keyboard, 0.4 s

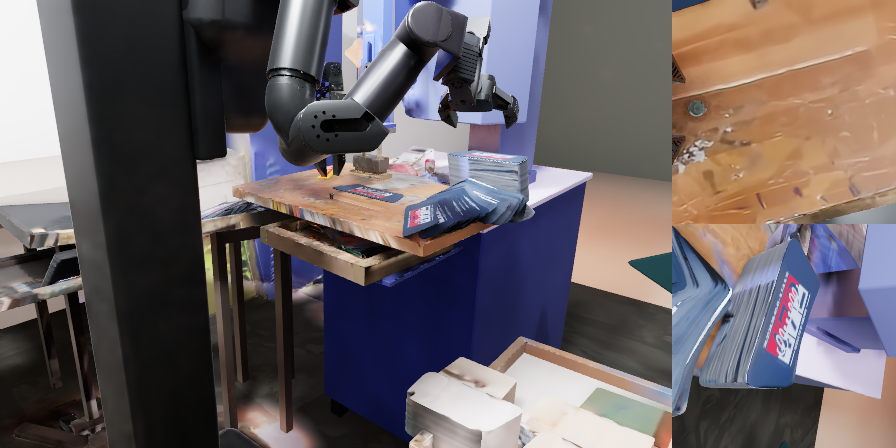R 315 145 1120, 40 57 72, 89 -5 -45, 103. L -15 288 1321, 3 100 -7, -88 0 -48, 31. Camera 362, 0 31 95, 100 0 0

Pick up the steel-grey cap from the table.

L> d2 f18 s3 e5 x1
